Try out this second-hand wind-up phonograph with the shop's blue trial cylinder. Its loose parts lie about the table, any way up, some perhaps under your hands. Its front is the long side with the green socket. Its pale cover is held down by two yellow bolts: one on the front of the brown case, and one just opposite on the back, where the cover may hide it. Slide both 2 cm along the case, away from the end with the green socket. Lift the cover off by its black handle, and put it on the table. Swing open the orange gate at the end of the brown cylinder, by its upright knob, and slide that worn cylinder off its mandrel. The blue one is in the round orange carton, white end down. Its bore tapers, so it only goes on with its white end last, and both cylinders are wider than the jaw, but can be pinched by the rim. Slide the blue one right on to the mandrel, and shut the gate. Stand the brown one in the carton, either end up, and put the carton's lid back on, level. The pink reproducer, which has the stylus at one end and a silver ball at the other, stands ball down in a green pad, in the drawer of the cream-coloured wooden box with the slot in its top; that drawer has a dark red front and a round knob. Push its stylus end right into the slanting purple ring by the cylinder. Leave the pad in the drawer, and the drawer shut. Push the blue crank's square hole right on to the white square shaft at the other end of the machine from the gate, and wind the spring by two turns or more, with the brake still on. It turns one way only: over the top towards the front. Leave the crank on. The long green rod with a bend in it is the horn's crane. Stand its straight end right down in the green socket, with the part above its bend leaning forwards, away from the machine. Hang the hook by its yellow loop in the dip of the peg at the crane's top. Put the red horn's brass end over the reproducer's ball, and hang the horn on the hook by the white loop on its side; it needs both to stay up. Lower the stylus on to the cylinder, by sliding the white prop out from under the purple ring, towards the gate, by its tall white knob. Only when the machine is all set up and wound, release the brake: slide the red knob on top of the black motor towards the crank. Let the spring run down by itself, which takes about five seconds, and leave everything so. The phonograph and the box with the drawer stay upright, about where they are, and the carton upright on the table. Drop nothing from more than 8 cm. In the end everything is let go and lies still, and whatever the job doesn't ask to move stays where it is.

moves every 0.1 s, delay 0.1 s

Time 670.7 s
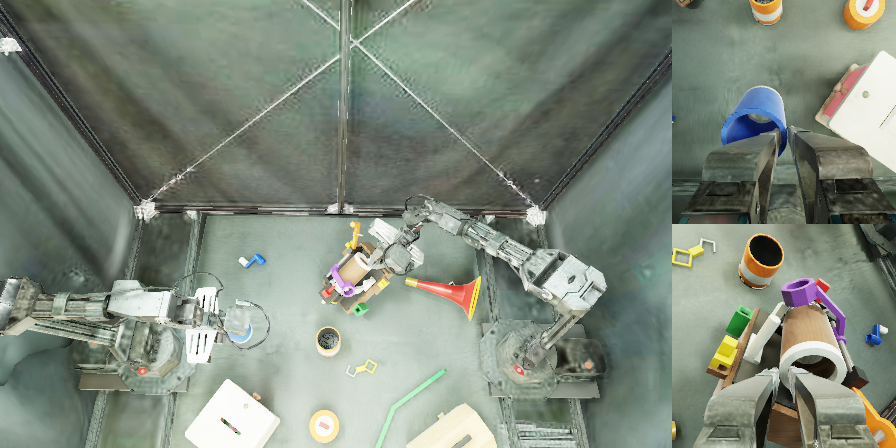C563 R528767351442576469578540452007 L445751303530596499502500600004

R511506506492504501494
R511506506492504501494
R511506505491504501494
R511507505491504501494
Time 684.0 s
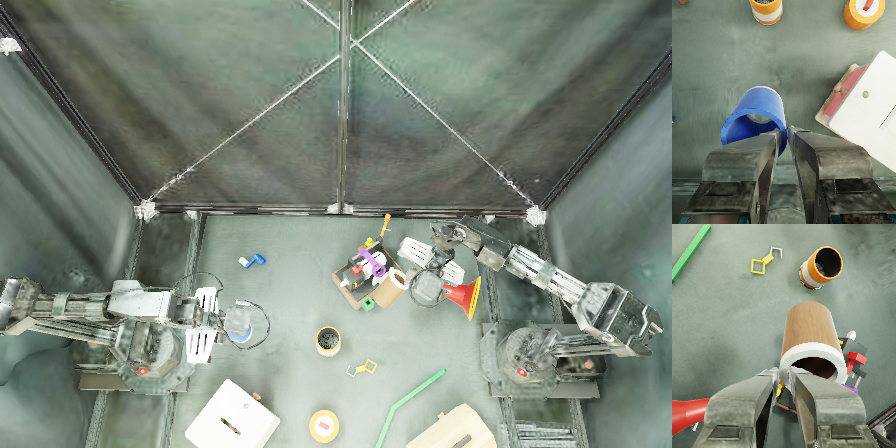C563 R545754332465592483588526460007 L445751303530596499502500600004

R462515485514495495494
R463514486514495496494
R462515484514495496494
R461516483515495497494
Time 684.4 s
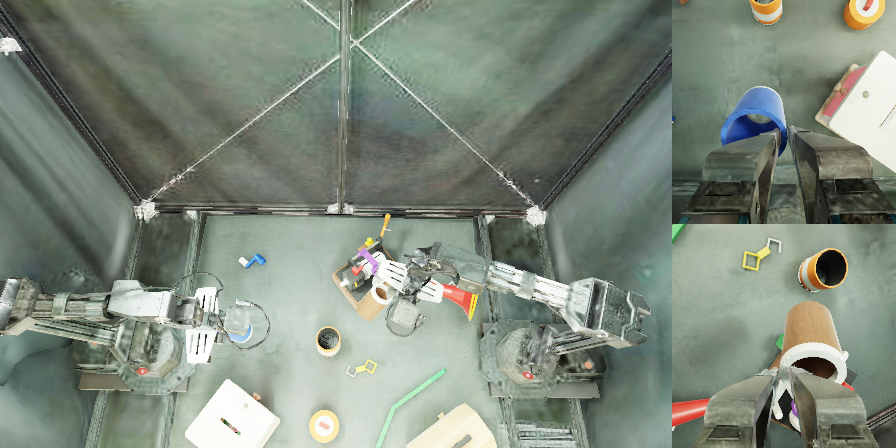C563 R536758327471596495591526468007 L445751303530596499502500600004

R463515483515495498494
R463514481515494498494
R463513481515495498494
R464512480514495498494
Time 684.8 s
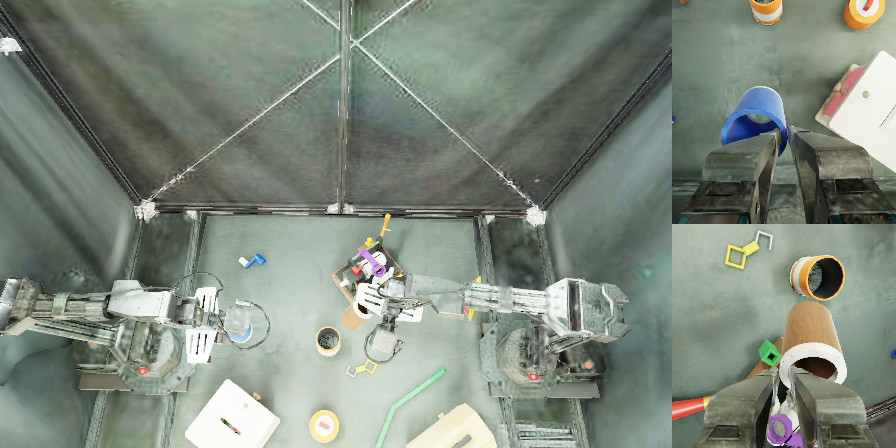C563 R526763321475596510594527478007 L445751303530596499502500600004

R473508486510496500494
R478506488508497500494
R479506490508498500494
R480507488508498500494
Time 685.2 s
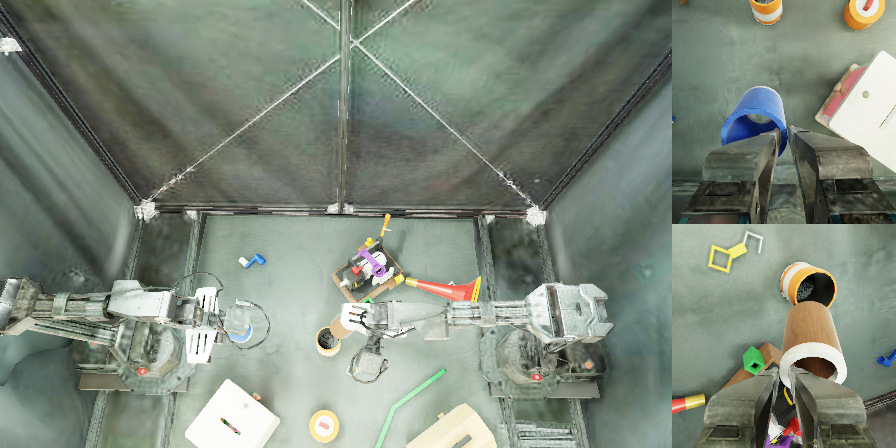C563 R519766316477595521595527485007 L445751303530596499502500600004

R481506487506498500494
R483505489505498500494
R485504492504498501494
R486503493504498501494
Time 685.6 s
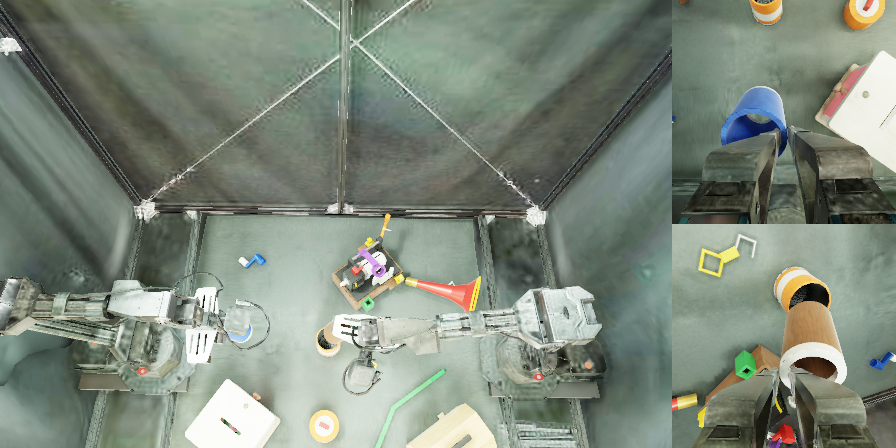C563 R516767313478594527596526488007 L445751303530596499502500600004

R486503492504499501494
R486503492504499501494
R487503492504499501494
R489501495
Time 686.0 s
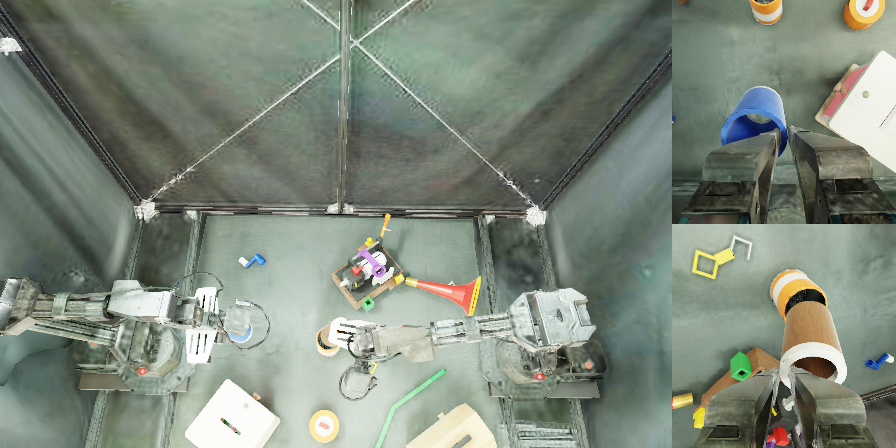C563 R514768311478593531596526490007 L445751303530596499502500600004

R491501496
R492500497
R492501497
R492501497
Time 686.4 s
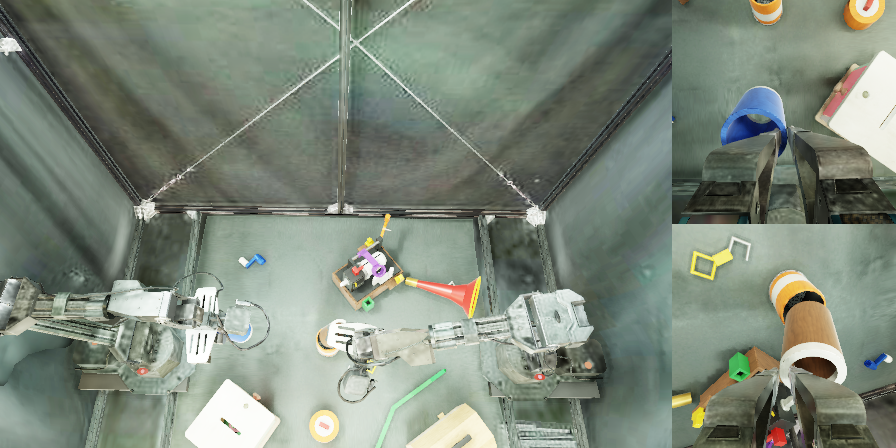C563 R513769311478592532596526490007 L445751303530596499502500600004

R492500497
R494500497
R496500499
R497500499
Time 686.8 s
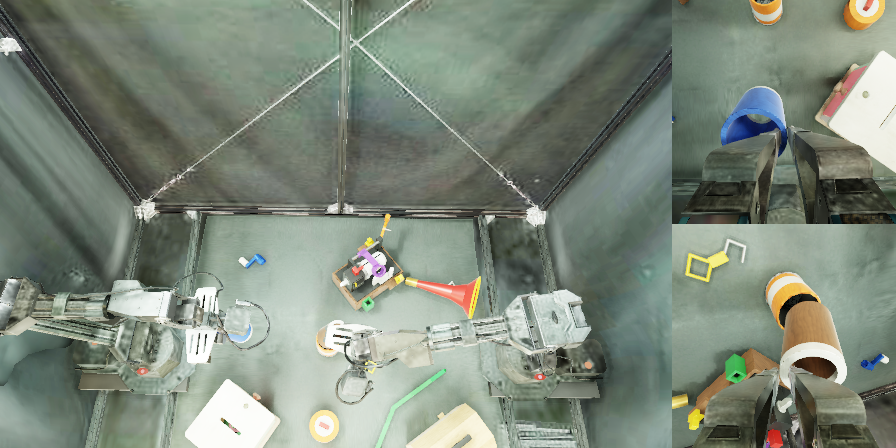C563 R512769310477592532596527491007 L445751303530596499502500600004

hold
hold
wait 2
R501503502
R501505504
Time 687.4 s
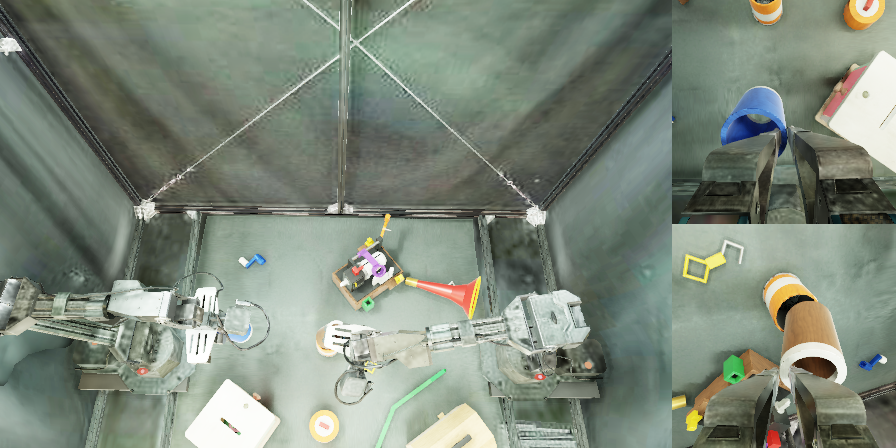C563 R511769310477592532596527491007 L445751303530596499502500600004

R502507505
R503508505
R504507505
R504507504
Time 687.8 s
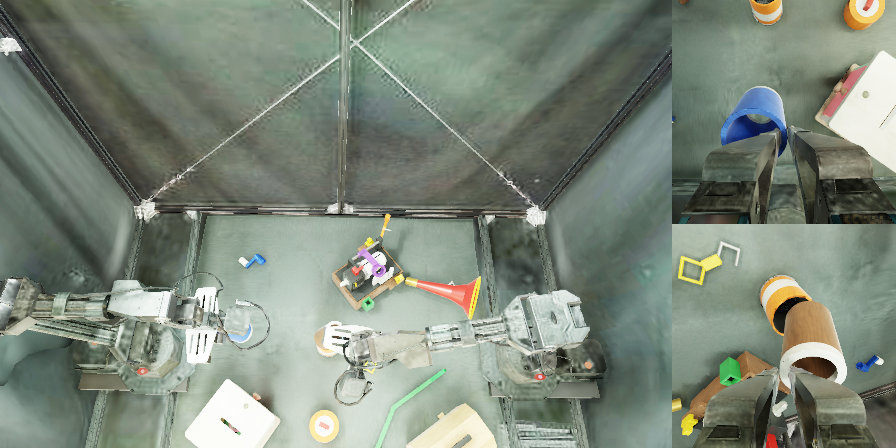C563 R510769310475592532595529492007 L445751303530596499502500600004

R504505502
R504505502
R504504502
R504504502
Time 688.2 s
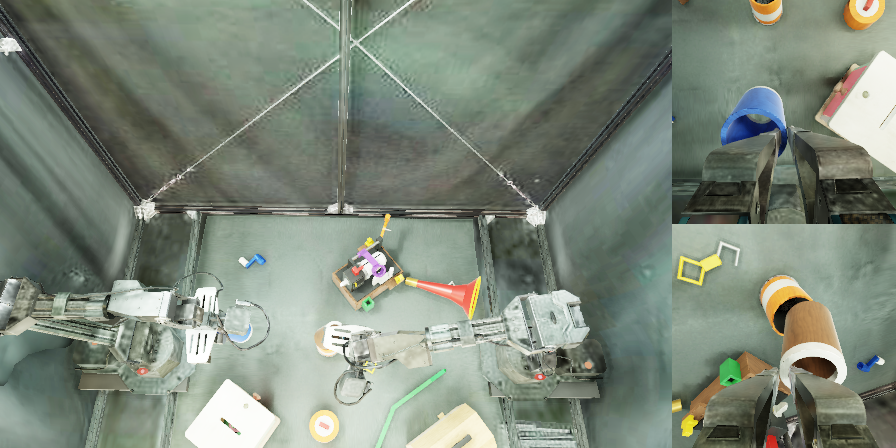C563 R510770310476592532595529491007 L445751303530596499502500600004

R504504502
R504506504
R504508506
R503509506
R503510505
R504507503
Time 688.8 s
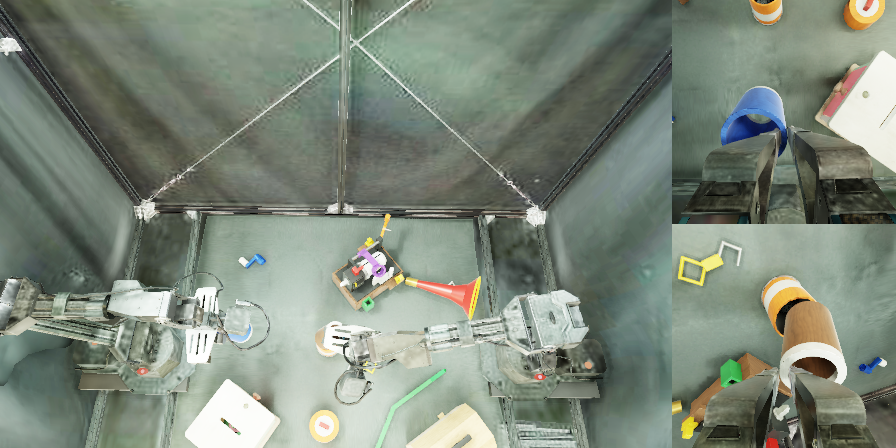C563 R511771310476592532596528492007 L445751303530596499502500600004

R505502502500501500494
R506500501
R507500501
R503498502499500498494
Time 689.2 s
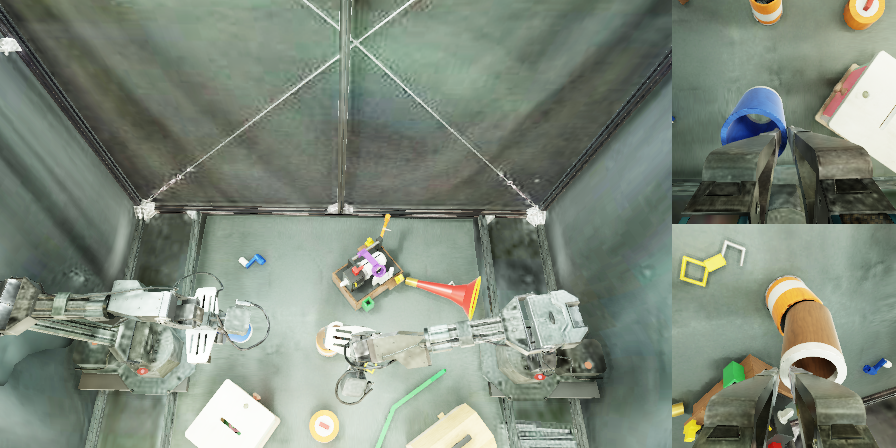C563 R512773310477592532596527491007 L445751303530596499502500600004

R498496503499500495494
R497496503499501495494
R496499504499501493494
R495498503499500491494
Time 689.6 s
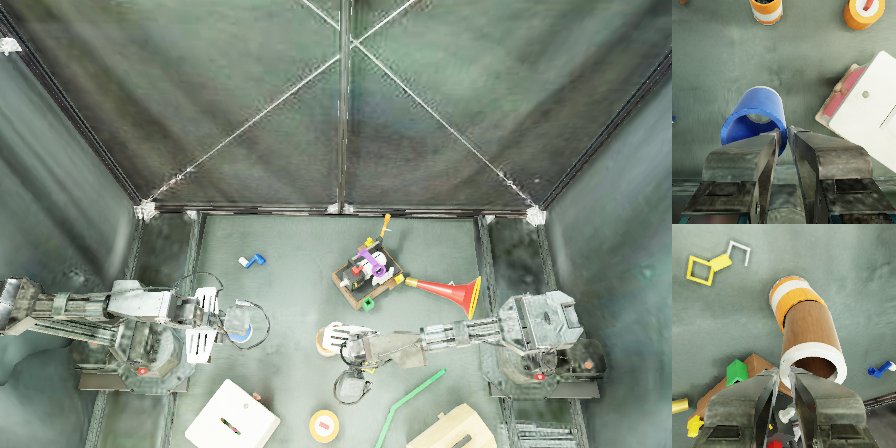C563 R511773310481593532597522491007 L445751303530596499502500600004

R495498503499500490494
R496498503499501490494
R496498504499501491494
R496499503499500492494
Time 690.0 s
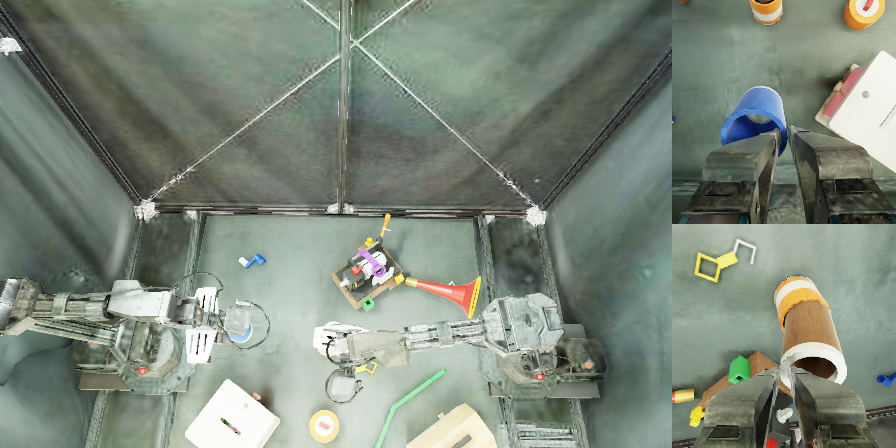C563 R509773310493595531599511490007 L445751303530596499502500600004

R497500503499500493494
R497499502498500493494
R497500503498500493494
R497501502498500493494
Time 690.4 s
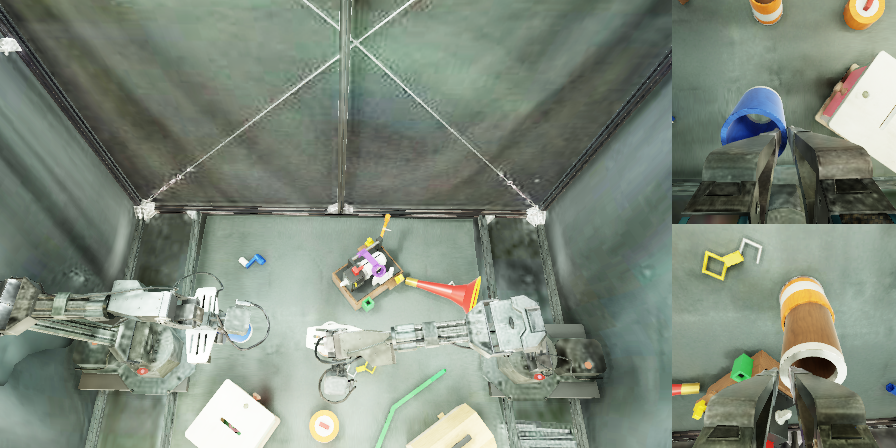C563 R508773311501595530600502490007 L445751303530596499502500600004

R498503503499500495494
R498504502499500496494
R499503502
R499504502
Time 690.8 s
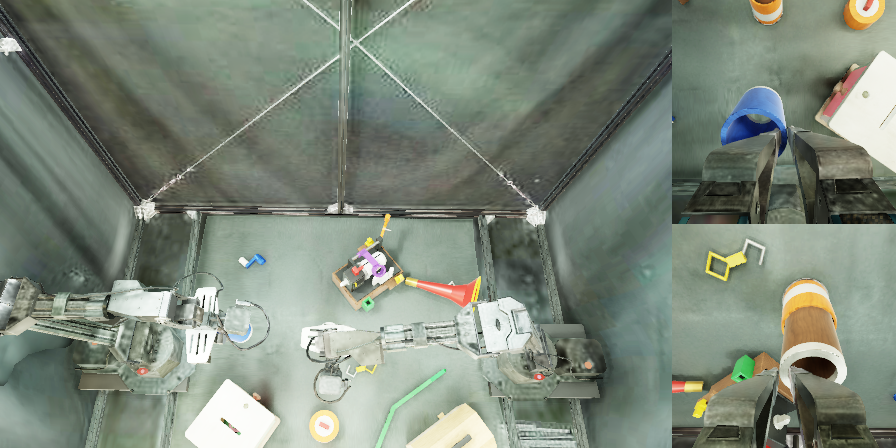C563 R507775311507595529599496490007 L445751303530596499502500600004

R499504502
R499503502499500499494
R501504502
R502504502
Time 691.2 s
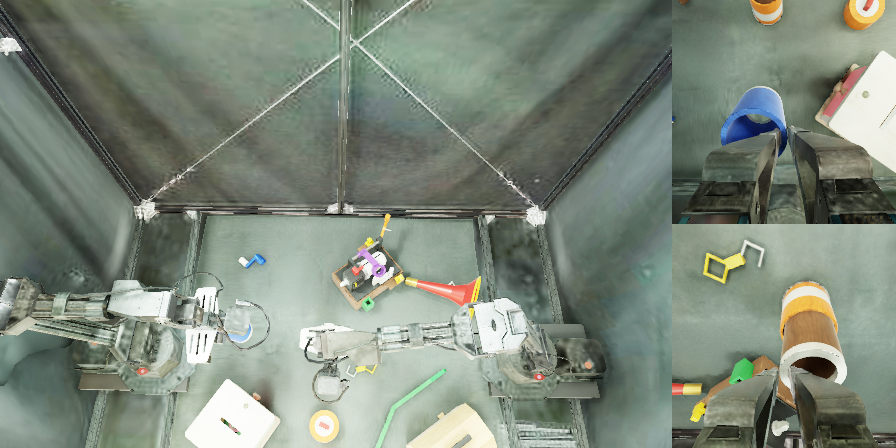C563 R507777311508595529599494490007 L445751303530596499502501600004

R503506503500500499494
R504507502
R504508503
R504509503
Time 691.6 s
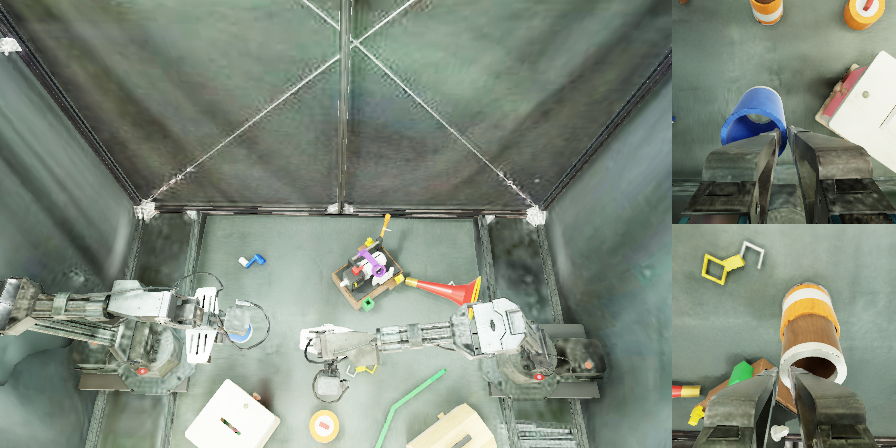C563 R507779311509595529599494490007 L445751303530596499502501600004

R503508503
R503507502
R503507502
R503507502
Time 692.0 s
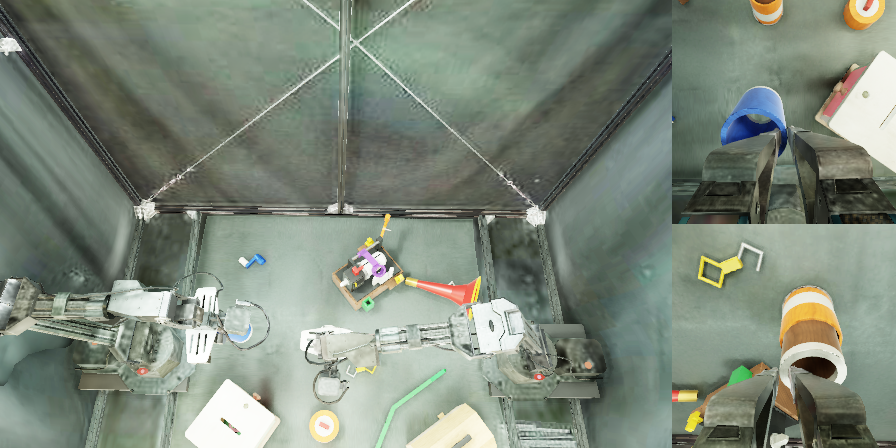C563 R507782311509595529599494491007 L445751303530596499502501600004

R503508502
R503509503
R503508503
R503507500
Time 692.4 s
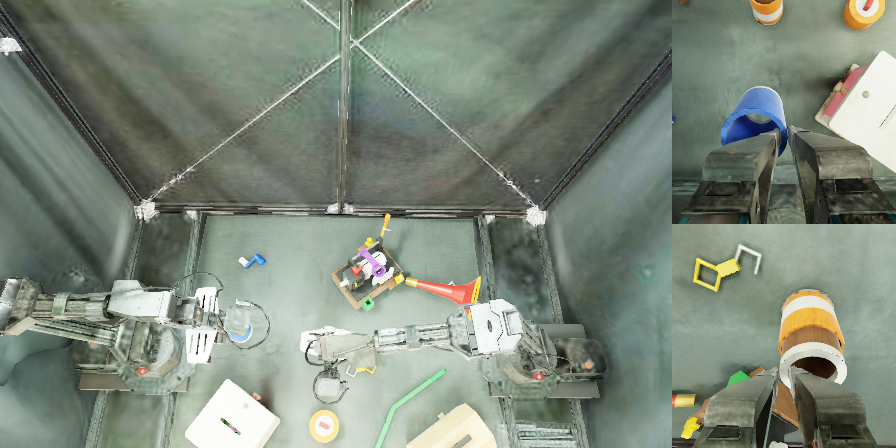C563 R507785311509595529599494491007 L445751303530596499502501600004

R503507499500500498494
R503507499
R503505500
R503501500
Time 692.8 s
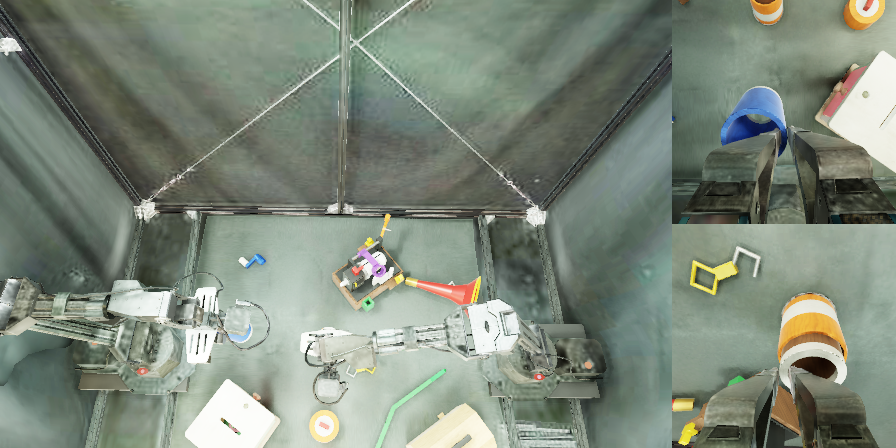C563 R507787311510595529599493490007 L445751303530596499502501600004

R503501500
R503500500
R503500499
R503500500
R502499500
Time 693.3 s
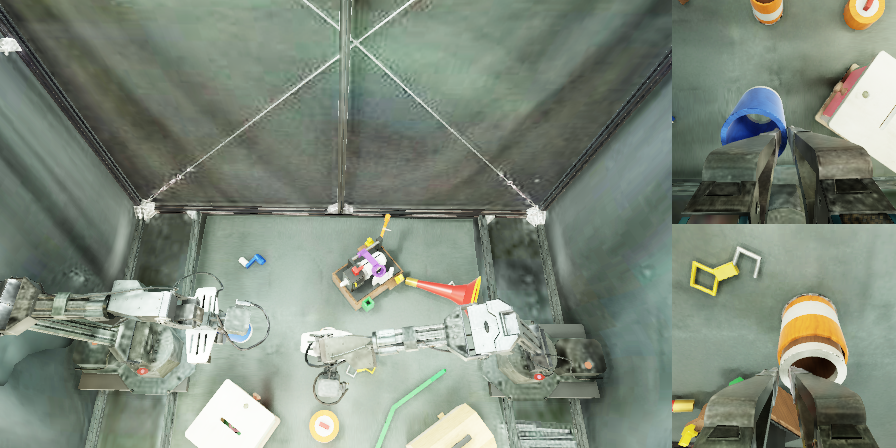C563 R507788311510595529599493490007 L445751303530596499502501600004

R501498500
R500498500
R500498500
R500498500
R500498500
R500498500
R500498500
R500498500
R499498499
hold
R500498500
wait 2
R499500500500499501514
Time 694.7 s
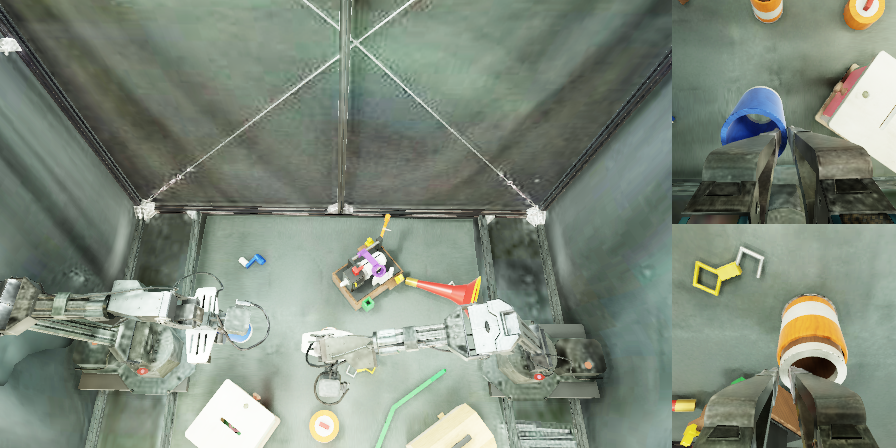C563 R508787311510595529599492490007 L445751303530596499502501600004

R499500500500499500514
R500500500500500500510
hold
hold
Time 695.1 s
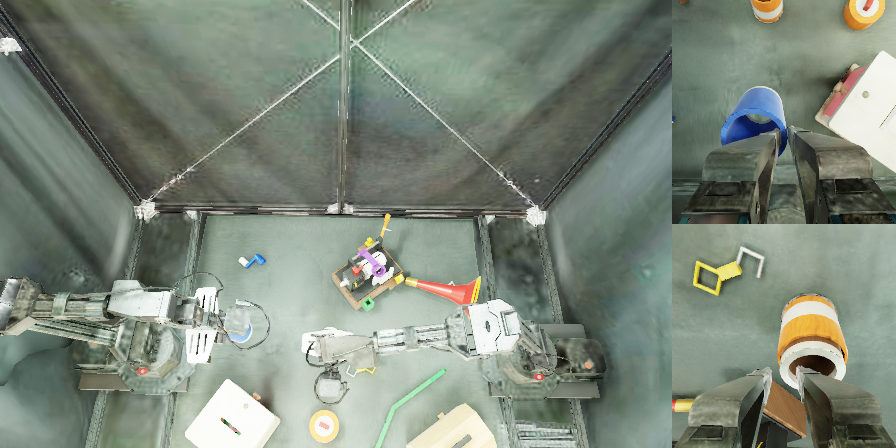C563 R508787311510595529599492490020 L445751303530596499502501600004

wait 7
R499488496
R497476492
R498475497497506503532
R499481502494512505532
